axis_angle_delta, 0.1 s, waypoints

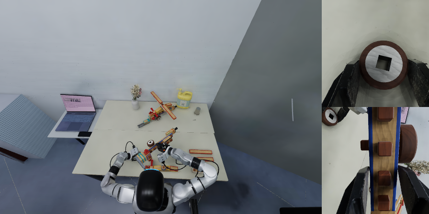R 284 -7 234, 46 78 -43, 40 25 88, 31. L 293 156 11, 32 -63 -71, -90 -44 0, 52. Camera -57 -44 1066, 65 2 -76, 3 -100 -1

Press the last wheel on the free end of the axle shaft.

right position: 0.1 -1.7 -0.8; rotation: -0.12 0.85 -0.51 15.0; gripper: 0.0
left position: -0.1 -0.1 3.0; rotation: -0.59 0.78 -0.19 0.9; gripper: 1.0
